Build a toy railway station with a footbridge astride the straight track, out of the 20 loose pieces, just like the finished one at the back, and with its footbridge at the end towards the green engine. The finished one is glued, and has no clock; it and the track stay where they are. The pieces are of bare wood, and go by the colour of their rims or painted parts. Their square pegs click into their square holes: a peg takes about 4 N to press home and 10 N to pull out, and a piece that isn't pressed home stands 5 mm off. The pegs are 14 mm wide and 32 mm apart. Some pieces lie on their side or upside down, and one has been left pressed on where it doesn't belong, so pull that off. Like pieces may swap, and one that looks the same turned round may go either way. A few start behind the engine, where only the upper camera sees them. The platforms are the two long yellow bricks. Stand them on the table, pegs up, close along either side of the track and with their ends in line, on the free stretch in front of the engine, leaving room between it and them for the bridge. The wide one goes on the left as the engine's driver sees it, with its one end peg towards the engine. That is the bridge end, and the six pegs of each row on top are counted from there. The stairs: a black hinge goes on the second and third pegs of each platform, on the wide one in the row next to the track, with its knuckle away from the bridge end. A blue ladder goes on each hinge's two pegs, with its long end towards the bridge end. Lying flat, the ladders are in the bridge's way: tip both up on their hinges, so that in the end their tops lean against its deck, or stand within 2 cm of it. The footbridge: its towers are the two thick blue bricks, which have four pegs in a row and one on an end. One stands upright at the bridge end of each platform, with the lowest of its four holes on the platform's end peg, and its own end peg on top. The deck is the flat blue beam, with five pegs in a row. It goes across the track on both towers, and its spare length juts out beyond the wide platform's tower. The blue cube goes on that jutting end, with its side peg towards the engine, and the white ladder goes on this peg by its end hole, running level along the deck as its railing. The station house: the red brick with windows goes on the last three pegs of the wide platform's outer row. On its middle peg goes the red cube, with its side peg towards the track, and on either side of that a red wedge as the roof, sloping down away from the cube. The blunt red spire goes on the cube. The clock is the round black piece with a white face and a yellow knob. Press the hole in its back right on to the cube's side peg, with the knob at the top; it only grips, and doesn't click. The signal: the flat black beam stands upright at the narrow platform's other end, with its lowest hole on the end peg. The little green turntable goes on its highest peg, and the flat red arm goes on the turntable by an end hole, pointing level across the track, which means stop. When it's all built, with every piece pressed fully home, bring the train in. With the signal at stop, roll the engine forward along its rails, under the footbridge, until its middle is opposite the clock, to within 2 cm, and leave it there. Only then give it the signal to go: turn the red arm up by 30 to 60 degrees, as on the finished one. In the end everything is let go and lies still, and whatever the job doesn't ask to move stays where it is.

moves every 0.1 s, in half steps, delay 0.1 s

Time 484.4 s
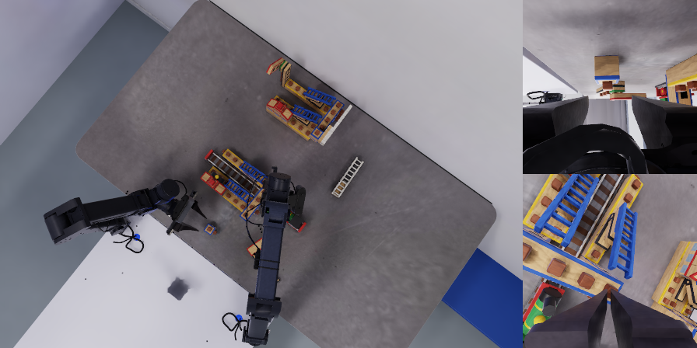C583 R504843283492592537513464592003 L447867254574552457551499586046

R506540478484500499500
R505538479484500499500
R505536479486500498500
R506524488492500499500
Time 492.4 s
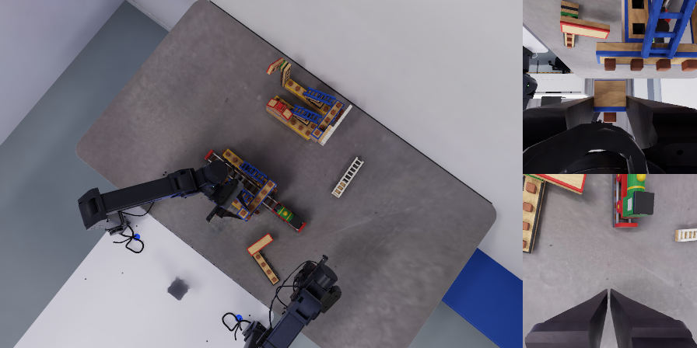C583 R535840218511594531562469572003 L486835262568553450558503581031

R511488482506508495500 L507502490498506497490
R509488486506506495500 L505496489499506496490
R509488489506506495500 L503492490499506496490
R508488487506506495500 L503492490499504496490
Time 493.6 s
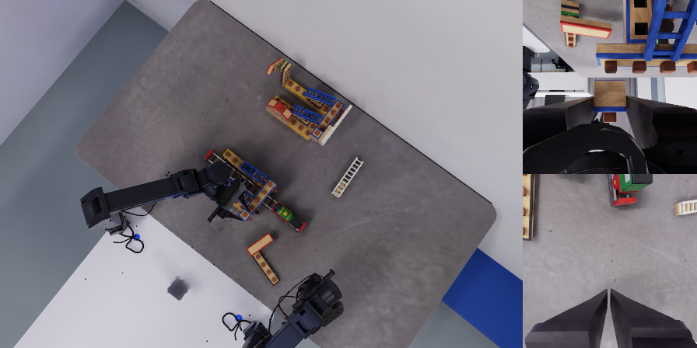C583 R539841210516594531569467564003 L487836260567552447560503580031

R501486502504500495500
R501488502
R501492502
R501496502
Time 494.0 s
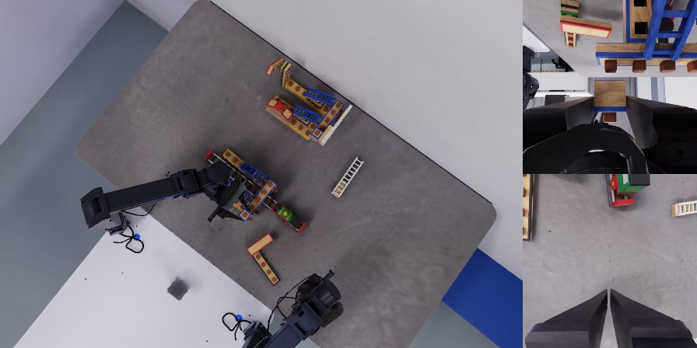C583 R539839210517593533569465564003 L487835260567552447560503580031

hold
hold
hold
hold
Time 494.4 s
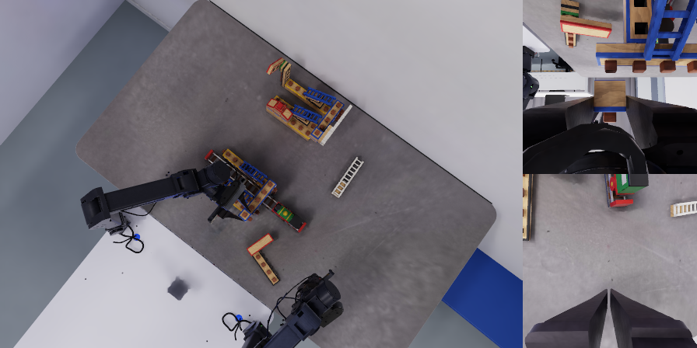C583 R539839211518593533568464564003 L487835260567552447560503580031

L500506500
L498510501
L498512501
L498512501
L500510500
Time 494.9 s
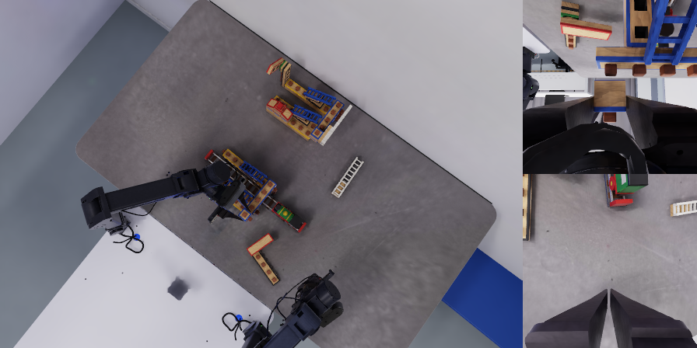C583 R539839210518593533568464564003 L487837260567552447560503580031

L500510500
L500510500
L500510500
L500512500
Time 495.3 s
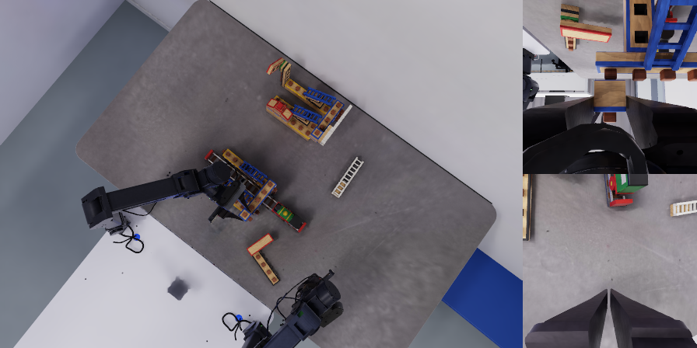C583 R539839211518593533568464564003 L487838260567552447560503580031

L498514501503500500490
L498512501
L497510500
L497508500
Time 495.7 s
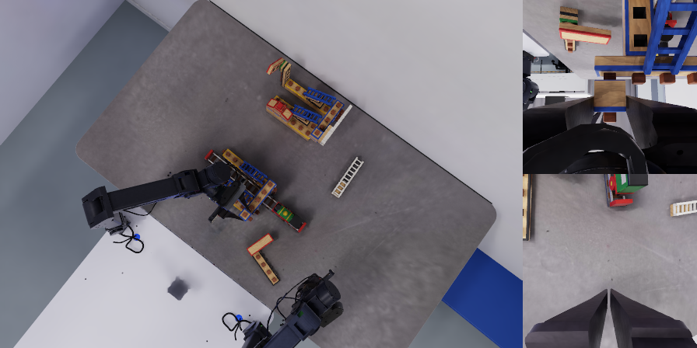C583 R539839211518593533568464564003 L487839260567552448560503580031

L497506500
L497506500
L497506500
L497506500
L497506500
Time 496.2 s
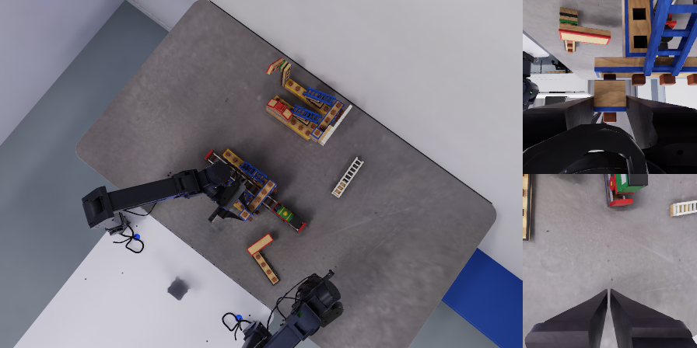C583 R539839211518593533568464564003 L487839260567552448560502580031

L497504500
hold
hold
L494516502499498506490
L491530501500498510490
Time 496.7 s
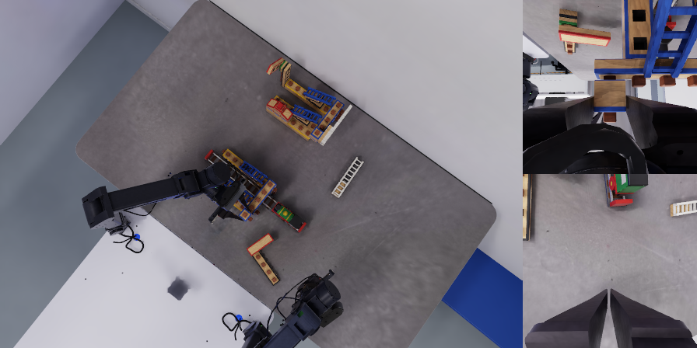C583 R539839211518593533568464564003 L487840260567552448560502580031

L490536503502496513490
L485546503505496516490
L485544503501494519490
L486542505496494522490
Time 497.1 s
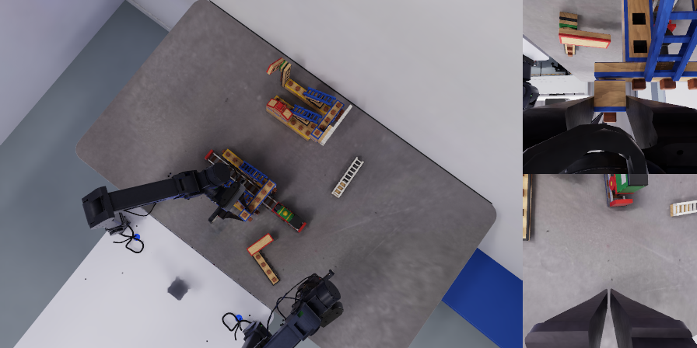C583 R539839211518593533568464564003 L486841260567553448560501580031

L487538507496494518490
L486538505493494515490
L486538505498494511490
L485538503501494512490
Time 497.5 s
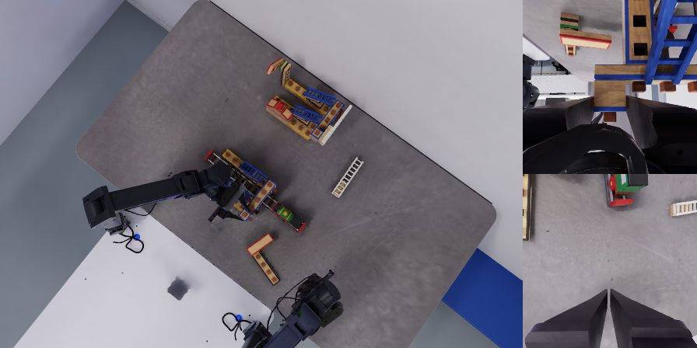C583 R539839211518593533568464564003 L486841260567552448560502580031

L491526501503496510490
L497514502501498509490
L501504502501500504490
L503496500500502500490
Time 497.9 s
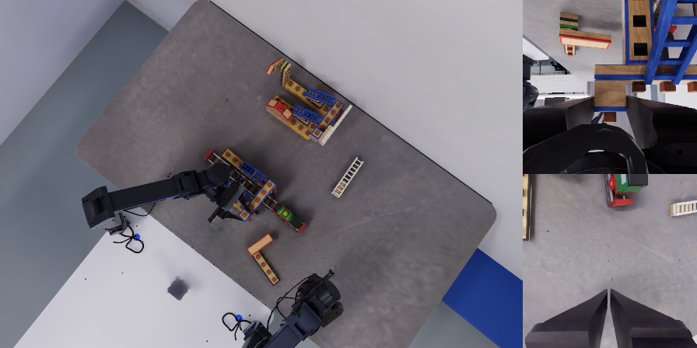C583 R539839211518593533568464564003 L486841260568552448560502580031

L503496500
hold
hold
hold
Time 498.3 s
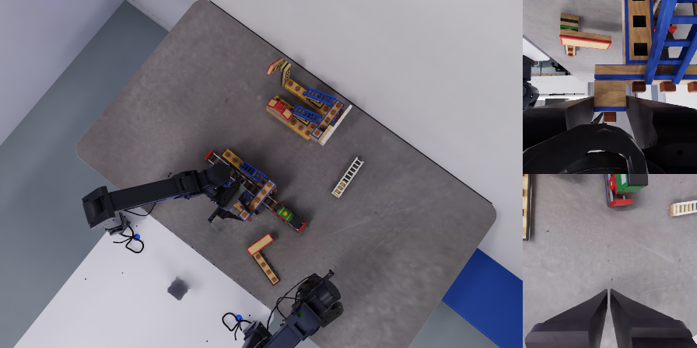C583 R539839211518593533568464564003 L486841260567553448560502580031

R506508518494486499540 L503498500499500498515
R513516535489472498540 L503498500499500498515
R518522549485460496533 L498498501500500500513
R519522550485456493513 L497496502
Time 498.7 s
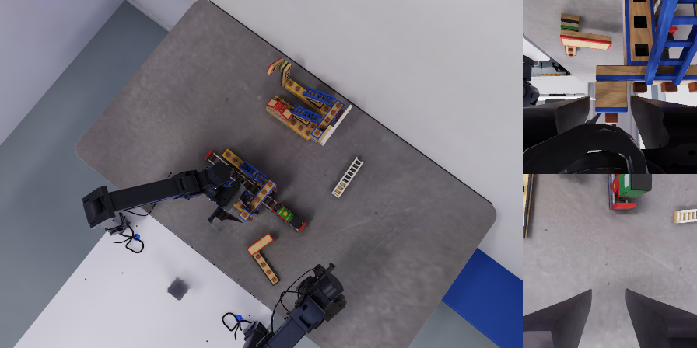C583 R541841215515594530562467572040 L486841260567553448560502580044

R519522553487456492500 L487476512
R519522553487456492500 L480456520
R520522555489456491500 L476446522491500484500
R522522554489456491500 L475452520482500471500
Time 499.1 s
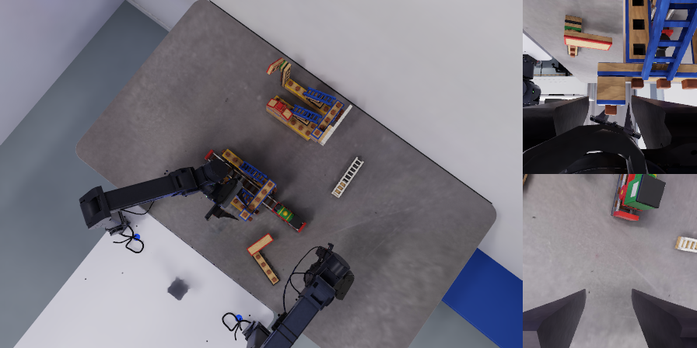C583 R544845225510596526539473588048 L483838263567553448560503580045

R522524554489456488500 L487472512485502479500
R520524555489454488500 L501480504493502487500
R521526556490454490500 L503486498500502493500
R522526558492456489500 L504490499
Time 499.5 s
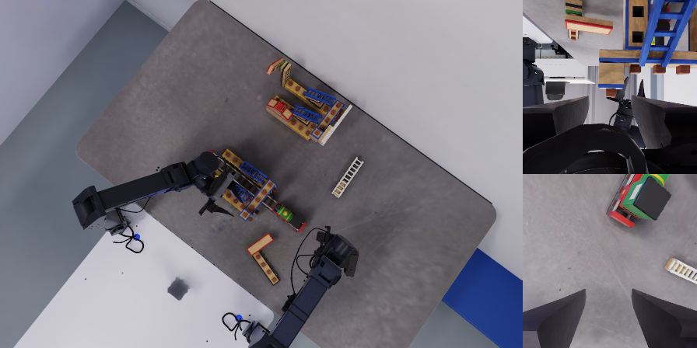C583 R548850236509597522513477596048 L480835265571543444560504580045

R521526556492456489500 L503490498
R522526558492454486500 L502492499
R523526560492454486500 L502494499
R523528560494454485500 L500496497
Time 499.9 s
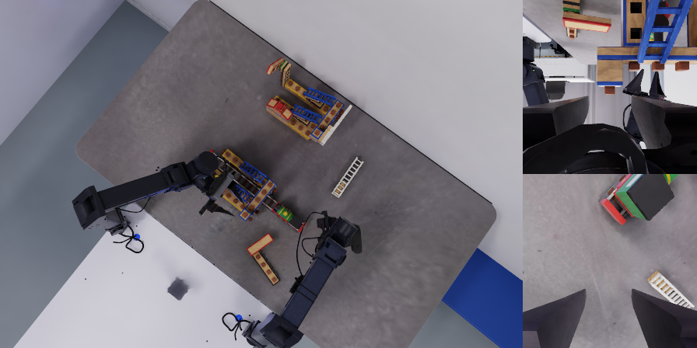C583 R552854247511597520485481597048 L481834265572542444560503580045

R522528561495456486500
R522528561495456486500
R523528562495456484500
R522530561495456484500
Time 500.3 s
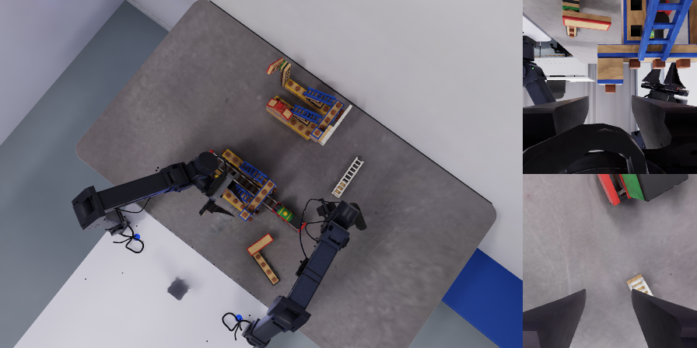C583 R557859259514597521458487590048 L481833265572542444560503580045

R522528558497458485500
R519526550498462487500
R515522541496470488500
R510520535497476490500
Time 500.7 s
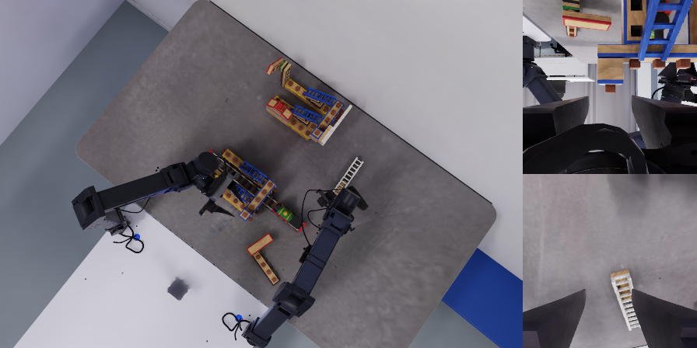C583 R561863269518596523438493578048 L481833265572542444560503580045

R508518529498480494500
R508518521499484496500
R506516518499488496500
R505516516499490496500
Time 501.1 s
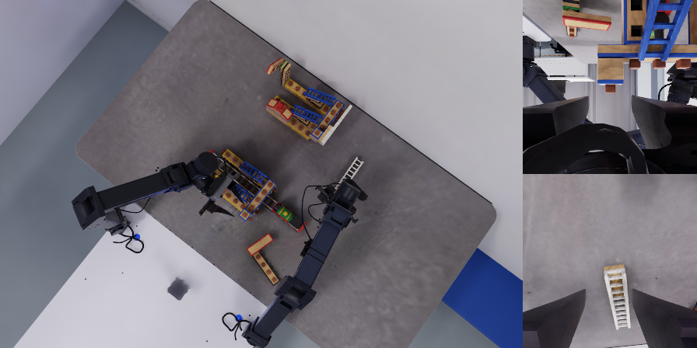C583 R562865274520595524429497571048 L481833265572542444560503580045

R504514519500490497500
R505514516500490497500
R505516516499490498500
R501512512499492498500
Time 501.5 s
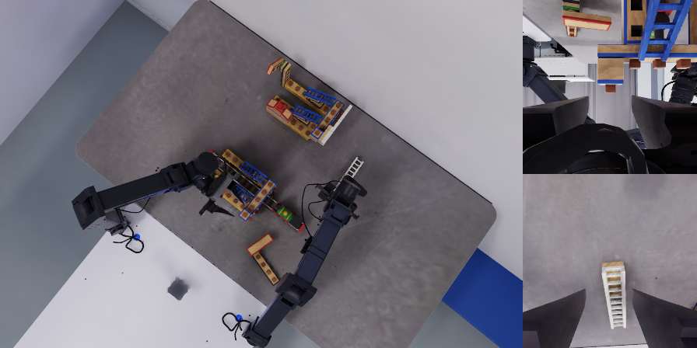C583 R563867277521594525426498567048 L481833265572542444560503580045

R499512506
R497510502
R497510502
R498510501
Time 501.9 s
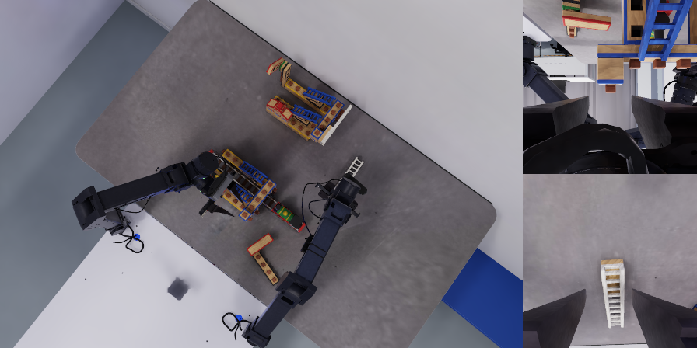C583 R564867278521594526424499565048 L481833265572542444560503580045

R497510502
R497506502
R498504501
hold
hold
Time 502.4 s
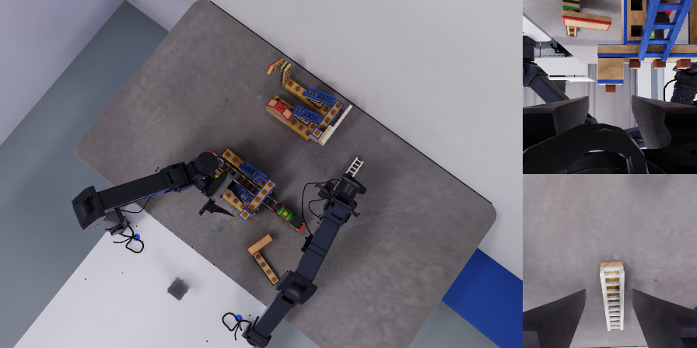C583 R563868278521594525424500565048 L481833265572542444560503580045

hold
hold
R504518509500496500500 L509510496498500497500
R509532516500494497500 L516520491496500495500
R510538517499492496500 L519524489495502494500
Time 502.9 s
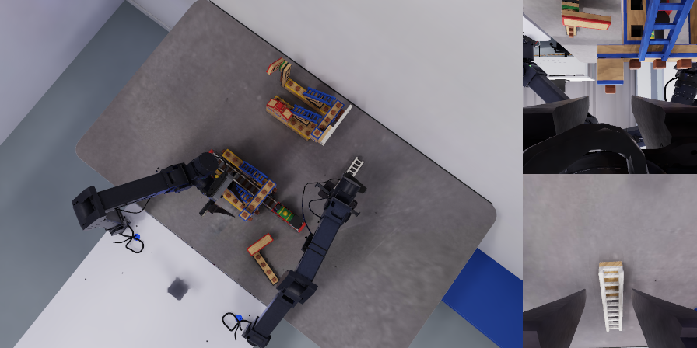C583 R564870279521594526423500564048 L481834264572540444560502580045

R509528516499494496500 L516522491495502496500
R505516511500494497500 L510512493
R503512508 L510512493
R505512506 L510512493
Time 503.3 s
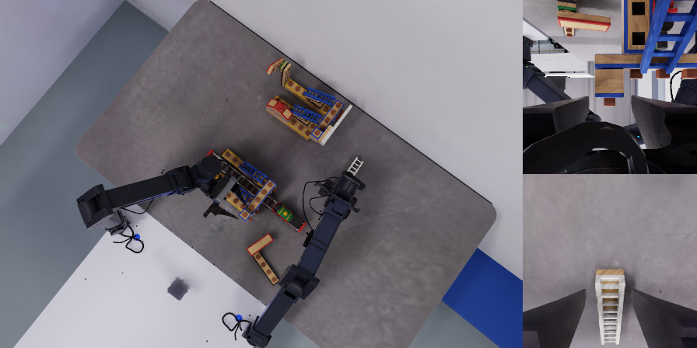C583 R565875281521594526421501561048 L484837263573538443561502579045

R502518503 L510516493
R501520502 L510516493
R501518502 L511518495500498500500
R502516503 L511518495
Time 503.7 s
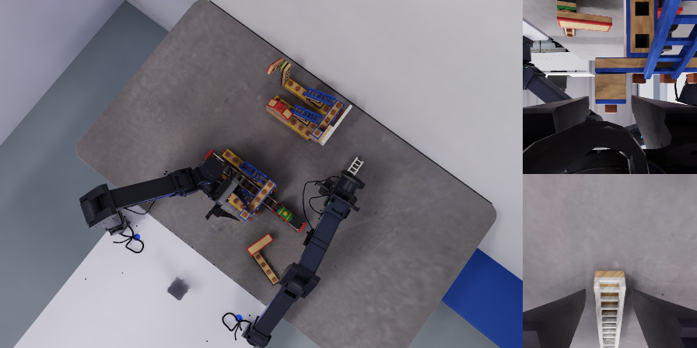C583 R565878282521594527420501560048 L485839261573537442561502579045

R501512502 L508512497
R502506499500502500460 L506508501500498500460
R502500499502502499460 L502506503498498501460
R500500500500500500466 L501506502498500501469
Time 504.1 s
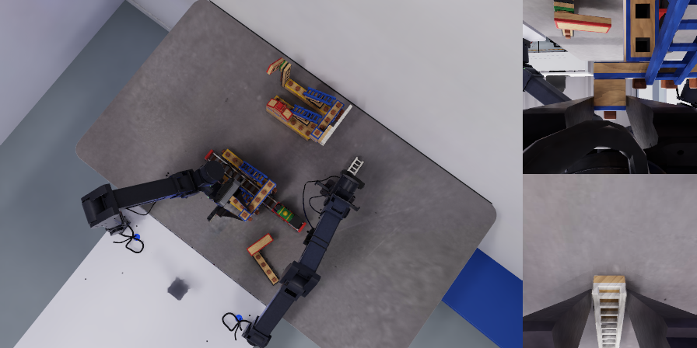C583 R566880282521594527420501560033 L486840260573536443561502579032

R500500497500500500470 L500506500498500501470
R500500497500500500470 L500506500498500501470
R499500498500500500470 L501506502500500503470
L500506500
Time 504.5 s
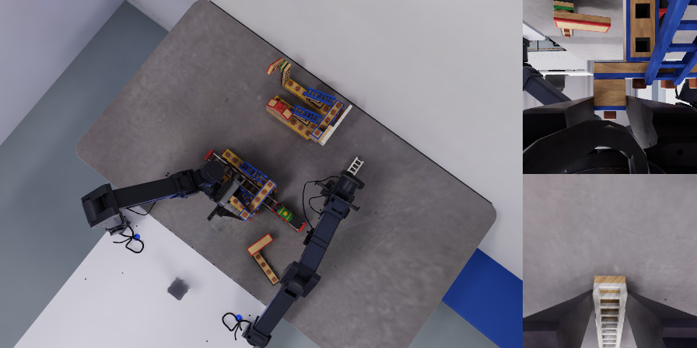C583 R566880282522594527420501560031 L487840260574536443561502579031

L500506500
L498506501
L500506500
L500506500
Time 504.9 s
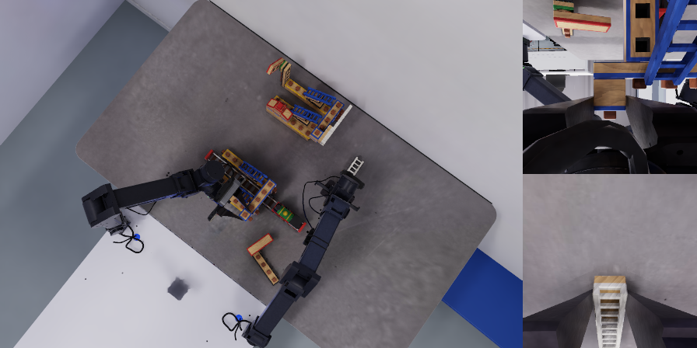C583 R566880282522594527420501560031 L487840260573536442561503579031

L500504500
L498504501
L500504500
hold
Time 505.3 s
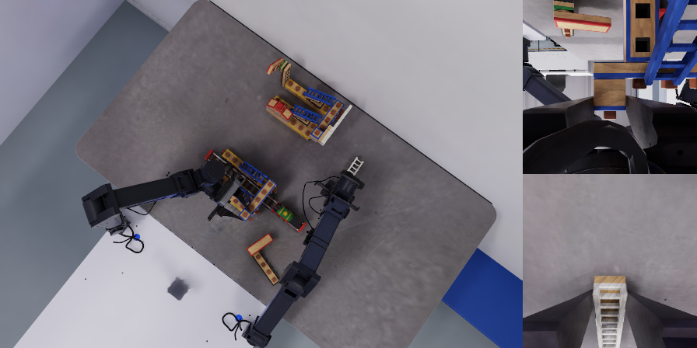C583 R566880282522594527420501560031 L487840260573536442561503579031

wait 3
R497478500501502502490 L500502500500500500519
R495458496 L500502500500500500519
R482436496515508507490 L498500501500500500516
R472422496527514507490 L498482504
R480440502526512506490 L499482506
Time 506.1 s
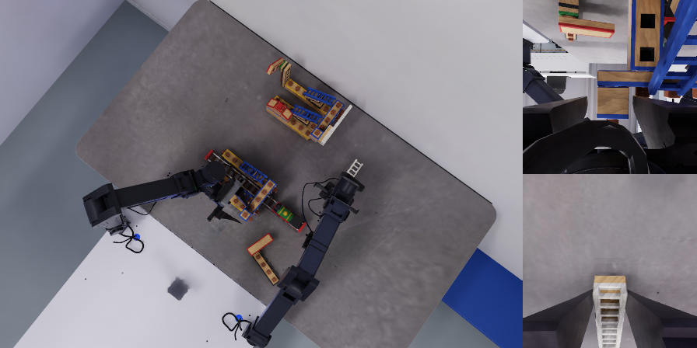C583 R563873279519594528422497562031 L486842260572538442561505579048

R480446502529512506490 L491472514
R470444497534514510490 L482460520
R481452501527510507490 L486462515503502493500
R483444507532510506490 L485462511501504492500
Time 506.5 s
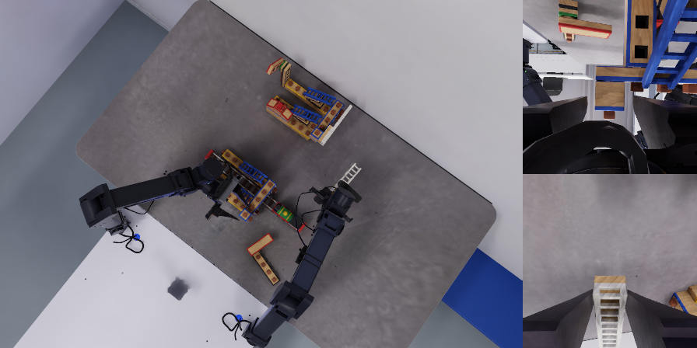C583 R557864277516590541427483566031 L484840263573540444559506581048

R472446496534512510490 L481460511500506493500
R459438491539512513490 L485462511499504491500
R458432496545512514490 L494472502499506491500
R453442492545510517490 L498480497500504493500
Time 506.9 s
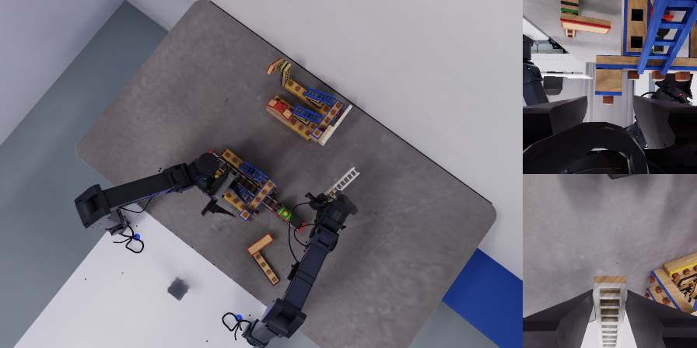C583 R550856274513582556434465566031 L482837265573539444559505580048

R447448489541508519490 L498482497500504493500
R443452487541506519490 L499482498500504493500
R439456487542504521490 L499482498500504493500
R435462485539500523490 L500484500501502494500
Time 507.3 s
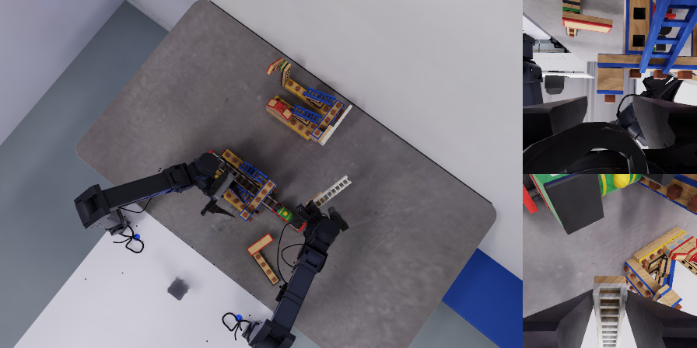C583 R539849268507569572443443559031 L481836265572539443560506580048

R434466484539498523490 L503488500
R457470492528498514490 L503492500
R455470493528496514490
R445470486530494518490
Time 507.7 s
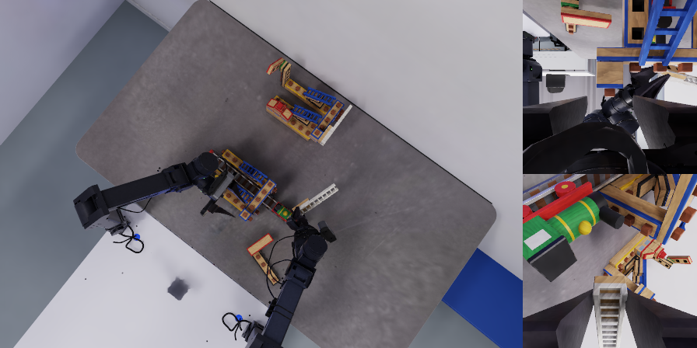C583 R528847264498556583453426548031 L482835265573537443560504580048

R453474490525494514490
R453470490525492514490
R444470481527490517490
R452474485523490515490
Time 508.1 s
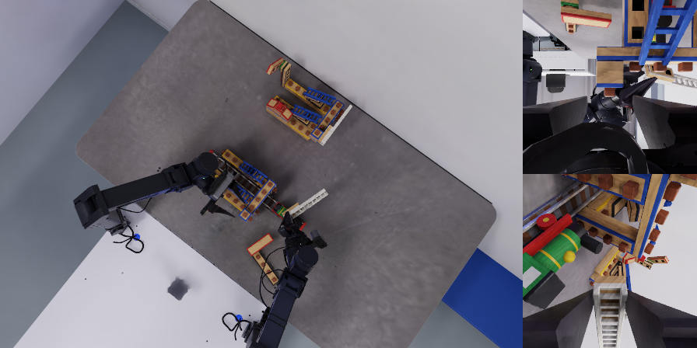C583 R518846259489544589460416537031 L482835265573537443560504580048

R451470486525488517490
R443470480527486520490
R455472486522486516490
R460470489520486518490
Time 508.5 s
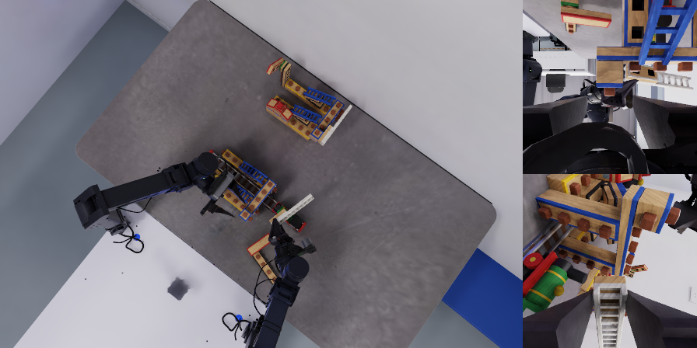C583 R508844255477532592470408525031 L482835265573537443560504580048

R461472487520486518490
R463476487516486515490
R469474491519484519490
R471476491518484521490
